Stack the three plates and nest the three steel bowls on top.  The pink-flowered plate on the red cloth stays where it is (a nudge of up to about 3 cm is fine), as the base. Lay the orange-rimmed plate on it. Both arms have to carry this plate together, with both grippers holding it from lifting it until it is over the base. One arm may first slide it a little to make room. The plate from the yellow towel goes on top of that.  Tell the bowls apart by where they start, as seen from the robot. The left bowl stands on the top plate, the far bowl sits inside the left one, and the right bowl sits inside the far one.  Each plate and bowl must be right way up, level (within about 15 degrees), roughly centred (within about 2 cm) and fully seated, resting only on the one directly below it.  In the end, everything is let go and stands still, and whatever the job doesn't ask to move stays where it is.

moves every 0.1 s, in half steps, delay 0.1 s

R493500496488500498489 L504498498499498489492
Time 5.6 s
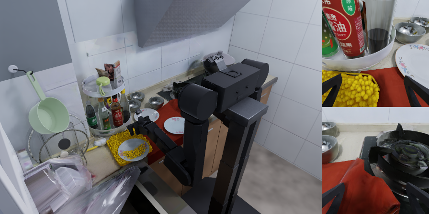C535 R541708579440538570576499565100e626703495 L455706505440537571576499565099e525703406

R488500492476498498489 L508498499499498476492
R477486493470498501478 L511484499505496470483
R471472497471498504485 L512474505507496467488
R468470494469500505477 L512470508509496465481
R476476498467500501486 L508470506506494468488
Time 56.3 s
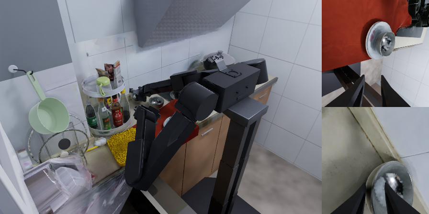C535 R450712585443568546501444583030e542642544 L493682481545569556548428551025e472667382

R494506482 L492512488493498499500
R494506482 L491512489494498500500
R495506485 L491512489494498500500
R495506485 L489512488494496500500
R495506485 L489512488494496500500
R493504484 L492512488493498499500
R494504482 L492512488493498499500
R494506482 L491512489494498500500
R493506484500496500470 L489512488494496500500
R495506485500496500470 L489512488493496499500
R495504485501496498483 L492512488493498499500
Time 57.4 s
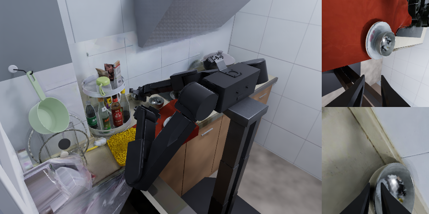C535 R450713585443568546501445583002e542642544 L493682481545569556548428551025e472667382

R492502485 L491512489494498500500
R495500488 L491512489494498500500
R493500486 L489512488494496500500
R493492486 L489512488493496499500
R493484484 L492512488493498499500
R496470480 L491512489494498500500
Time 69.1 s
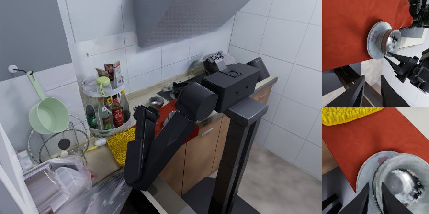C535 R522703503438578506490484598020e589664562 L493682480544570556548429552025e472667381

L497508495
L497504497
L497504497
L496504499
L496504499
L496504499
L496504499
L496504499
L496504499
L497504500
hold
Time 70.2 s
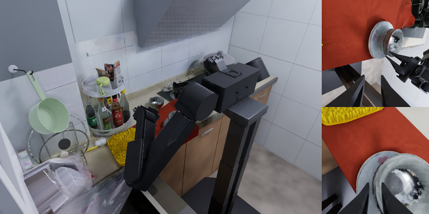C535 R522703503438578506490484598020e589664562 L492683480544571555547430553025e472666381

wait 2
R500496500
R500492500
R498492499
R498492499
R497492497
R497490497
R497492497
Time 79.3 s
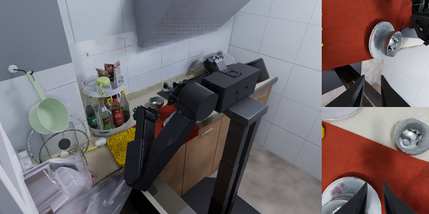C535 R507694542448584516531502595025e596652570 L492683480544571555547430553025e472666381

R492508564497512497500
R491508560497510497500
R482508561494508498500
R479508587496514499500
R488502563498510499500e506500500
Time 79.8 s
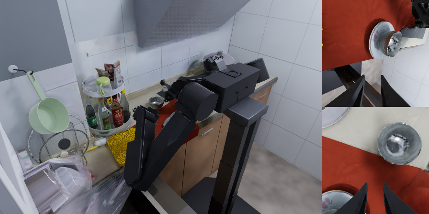C535 R503697557450586514538507592025e599652571 L492683480544571555547430553025e472666381

R487502562498508499500e503500500
R478504566496508502500
R479516580494512498500
R482506553498508499500
R478500544497506500500
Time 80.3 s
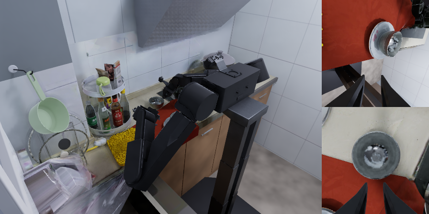C535 R501701572454587515545508589025e599652571 L492683480544571555547430553025e472666381

R471492544497504503500
R471490556499506502500
R474488549499506502500
R478486539
R477486527500502503500
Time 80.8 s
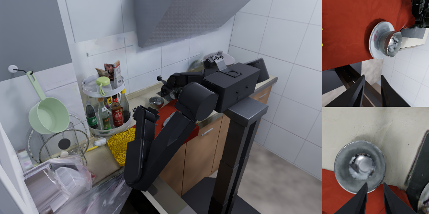C535 R498704581454588513548511587025e596651571 L492683480544571555547430553025e472666381

R479486522
R479482522500502503500
R482482519
R479480519
R480480517499500504500
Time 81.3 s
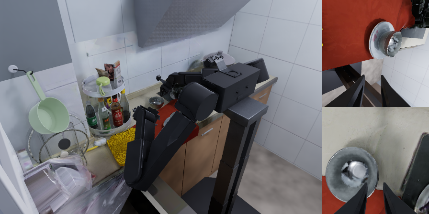C535 R497705585455588513549512586025e595651571 L492683480544571555547430553025e472666381

R480480514
R482480511
R484478507
R483476501
R483476501
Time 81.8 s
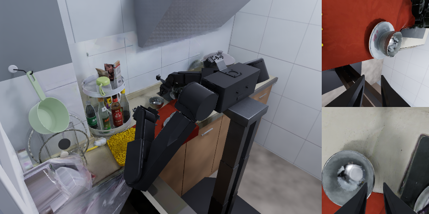C535 R497706586455589512550513586025e594650571 L492683480544571555547430553025e472666381

R483476501
R483476501
R483476501
R483476501
R486482501
R493492499
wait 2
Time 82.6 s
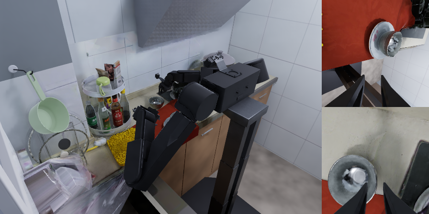C535 R494703587453588513549514586025e592649571 L492683480544571555547430553025e472666381

hold
R496512502
R492524504
R493534502
R498538499
R504532498
R505534497
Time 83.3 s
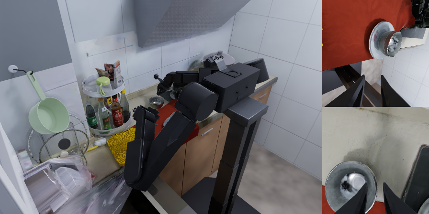C535 R491705588452587513549514586025e590650570 L492683480544571555547430553025e472666381

R505536494
R508536491
R509538489
R509542489
R509538489
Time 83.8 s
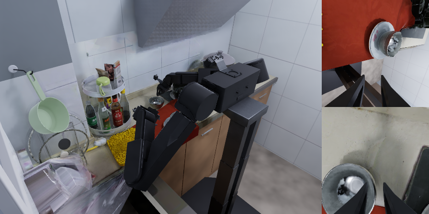C535 R490707589451586514549514586025e589651570 L492683480544571555547430553025e472666381

R510536488
R512532489
R510532488
R510530488
R510528488
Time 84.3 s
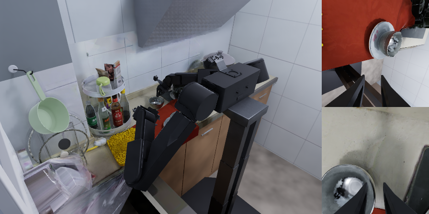C535 R490709589451586513549514586025e589652569 L492683480544571555547430553025e472666381

R513528488
R512528486
R512528486
R510528488
R512528486
R512528486
R512528486
R512528486
R512526486
R509520489
R504508495
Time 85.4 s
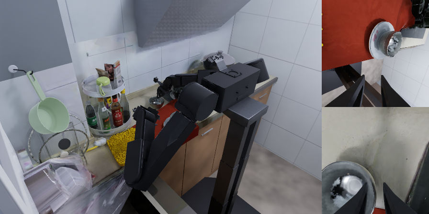C535 R491712588453587512549514586025e589652569 L492683480544571555547430553025e472666381

hold
hold
hold
R503502500501500498475
R501502498501500498475
R501502498500500500488
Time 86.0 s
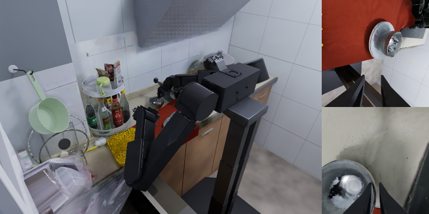C535 R492712588453587513549514586002e589653569 L492683480544571555547430553025e472666381

hold
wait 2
R501494498
R503486497
R505472494
R505458494
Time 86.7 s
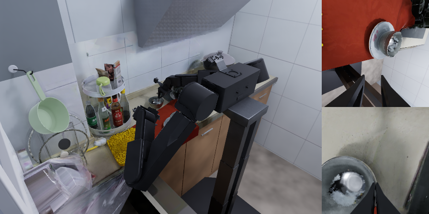C535 R492711586454588512549514586002e589652569 L492683480544571555547430553025e472666381

R510448495
R514446499
R510448501
R503450503
R498458509505500504499
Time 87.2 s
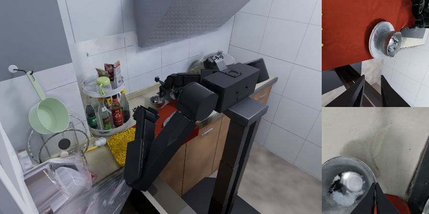C535 R495706582455589511549514586002e592652570 L492683480544571555547430553025e472666381

R497464516505500504499
R497468519505502504499
R499472520505502504499
R499472517
R500472518
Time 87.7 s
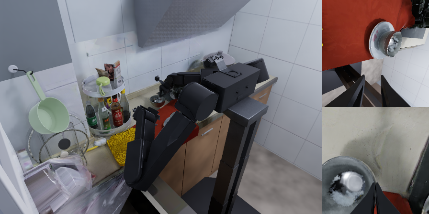C535 R495705581455589511549514586002e593651570 L492683480544571555547430553025e472666381

R499472517
R499474520
R497474519
R499474520
R499474520
R499474520
R499474520
R509464505
R517456486
R523454457
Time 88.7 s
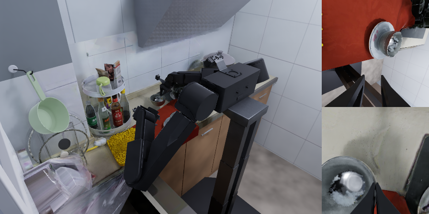C535 R497701582455589513550513585002e594650571 L492683480544571555547430553025e472666381

R525454440500494506499
R523462439499494504499
R531470439
R536478433499496502499
R538484427499492502499
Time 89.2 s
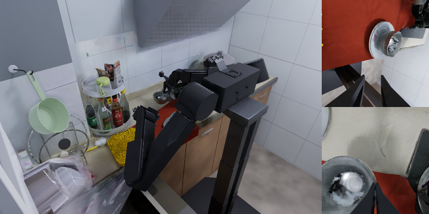C535 R503691570453587514550513586002e600649572 L492683480544571555547430553025e472666381

R539488426499494502499e525522492
R544490424e521522491
R542494420494494500499
R539488426499494502499
R542492428
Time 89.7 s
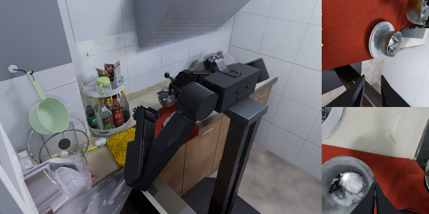C535 R511685556451586515549513586002e604651572 L492683480544571555547430553025e472666381

R543498421497492497499
R543502418496492499499
R545504423497494500499
R546508421497494497499
R544516424497492497499e484502497
